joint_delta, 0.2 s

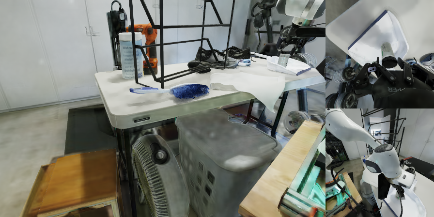R joints -31 18 -26 -119 30 155 -38, 559 373 90, 26 28 -92, -74 68 0, 67. Camera -636 51 253, 59 68 -43, 75 -66 -1

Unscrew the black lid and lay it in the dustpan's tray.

R504494497498496502508501
